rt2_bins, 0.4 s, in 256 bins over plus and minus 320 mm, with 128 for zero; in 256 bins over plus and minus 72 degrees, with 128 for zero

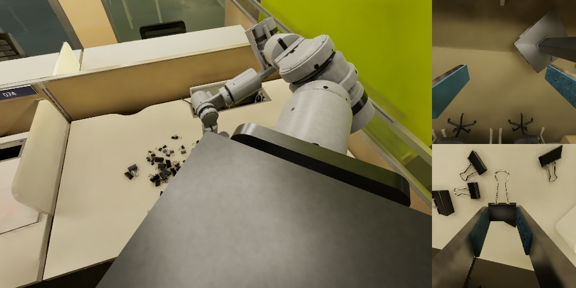R 260 -445 93, 0 1 -100, -44 -90 -1, 30. L 414 411 400, -4 -5 -100, -66 -74 6, 94. Base. Head -63 52. Camera 28 -58 861, 29 -53 -80, -89 -46 -2

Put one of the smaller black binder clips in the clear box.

0 127 127 130 127 128 128 199 128 128 128 128 128 128 0 128 128 128 128 128
